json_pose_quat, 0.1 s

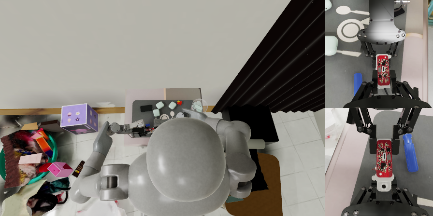R 319 96 15, -12 76 -64, 99 15 0, 22. L 311 143 65, 11 -76 -64, -99 -15 0, 19. Camera 5 48 1263, 36 -1 -93, -4 -100 -1
{"right": {"position": [0.319, 0.096, 0.015], "rotation": [0.321, -0.590, -0.689, -0.274], "gripper": 0.022}, "left": {"position": [0.311, 0.143, 0.065], "rotation": [0.277, 0.688, -0.589, 0.320], "gripper": 0.019}}

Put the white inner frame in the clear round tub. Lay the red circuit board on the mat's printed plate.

{"right": {"position": [0.323, 0.081, 0.025], "rotation": [0.320, -0.590, -0.689, -0.274], "gripper": 0.012}, "left": {"position": [0.313, 0.144, 0.090], "rotation": [0.276, 0.688, -0.589, 0.322], "gripper": 0.009}}
